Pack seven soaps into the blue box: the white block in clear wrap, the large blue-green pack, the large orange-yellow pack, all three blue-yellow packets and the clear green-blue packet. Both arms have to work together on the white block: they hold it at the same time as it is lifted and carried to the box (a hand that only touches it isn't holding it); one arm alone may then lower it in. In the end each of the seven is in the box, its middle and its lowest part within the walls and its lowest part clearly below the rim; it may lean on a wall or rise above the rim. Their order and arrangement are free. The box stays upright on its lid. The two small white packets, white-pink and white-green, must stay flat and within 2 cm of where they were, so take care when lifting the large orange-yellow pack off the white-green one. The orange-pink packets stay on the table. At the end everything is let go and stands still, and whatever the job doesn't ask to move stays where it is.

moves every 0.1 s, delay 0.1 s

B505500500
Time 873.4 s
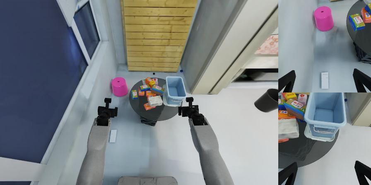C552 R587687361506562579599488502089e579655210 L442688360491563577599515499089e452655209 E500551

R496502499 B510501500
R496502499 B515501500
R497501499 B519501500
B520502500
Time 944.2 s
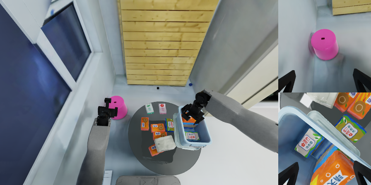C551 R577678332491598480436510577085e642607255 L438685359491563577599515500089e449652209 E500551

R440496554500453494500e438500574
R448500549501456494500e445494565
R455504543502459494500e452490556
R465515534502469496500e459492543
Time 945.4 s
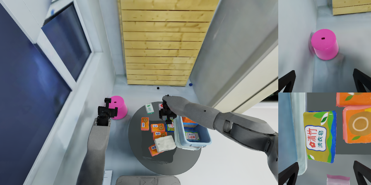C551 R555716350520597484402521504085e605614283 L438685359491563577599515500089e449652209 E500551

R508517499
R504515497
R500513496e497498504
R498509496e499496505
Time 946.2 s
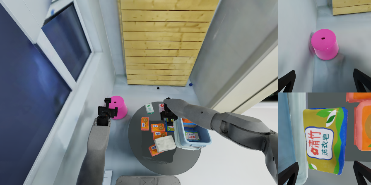C551 R559723351521597485402521504085e603614284 L438685359491563577599515500089e449652209 E500551

hold
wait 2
R501506499
R503510499500499501500
R503516498
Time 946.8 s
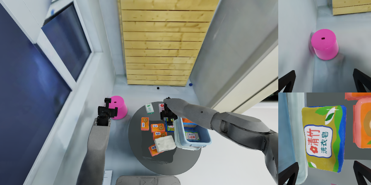C551 R559723351519597485402520505085e603614284 L438685359491563577599515500089e449652209 E500551

R505519497
R504518495
R501513495
R499507497500499500460
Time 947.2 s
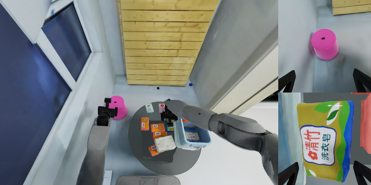C551 R560729351519597486402520505085e601616284 L438685359491563577599515500089e449652209 E500551

R500505498500499500460
R500503499500499500471
R500502500500500500479
R500501500500500500479
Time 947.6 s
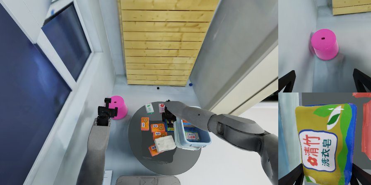C551 R561730350519597486402520504065e600616283 L438685359491563577599515500089e449652209 E500551

R499501500500500500479
R498494502
R497487504
R495478505
R495469509
R498459512501504500490
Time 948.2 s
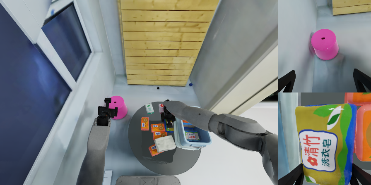C551 R558726349519597484402520503065e602615284 L438685359491563577599515500089e449652209 E500551

R499455510501507501490
R501444505501516502490
R504435503501524503490
R506429503502527503490
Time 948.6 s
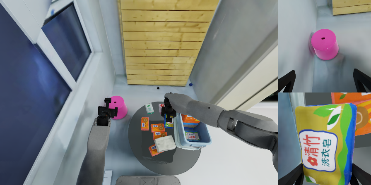C551 R555707351514597482404518519065e610609284 L438685359491563577599515500089e449652209 E500551

R508428504502527502490
R512435497502527503490
R515442491503527503490e543475485
R531459478503528502490e551476473
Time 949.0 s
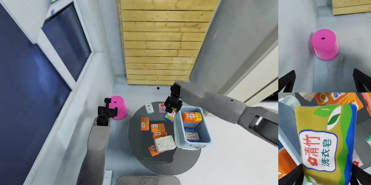C551 R556681351502598481418512556065e624602281 L438685359491563577599515500089e449652209 E500551

R544470472503528501490
R555484462503530502490e559481447
R563495450502531502490e561480435
R563500448502531502490e557478432
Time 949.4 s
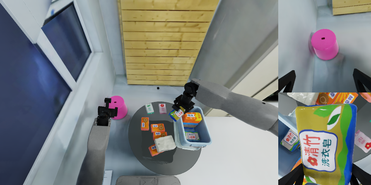C551 R569670343494599486441507580065e641594270 L438685359491563577599515500089e449652209 E500551

R553499457502525501490e546480443
R554499456502525501490e543477442
R543498465502519500490e532479453
R542502466502520500490e529479454
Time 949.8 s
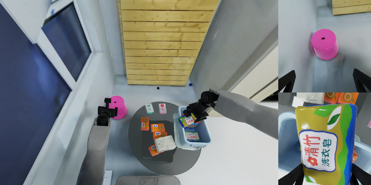C551 R584671330488599492466504594065e655589252 L438685359491563577599515500089e449652209 E500551

R541506465501521500490
R532517473501521500490
R522527480501519499490
R509525490501513500490
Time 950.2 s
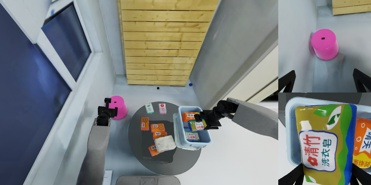C551 R598675320486599500495499600065e663582238 L438685359491563577599515500089e449652209 E500551

R500518493499507501490
R499507499499503501490
R498500504
R499498503
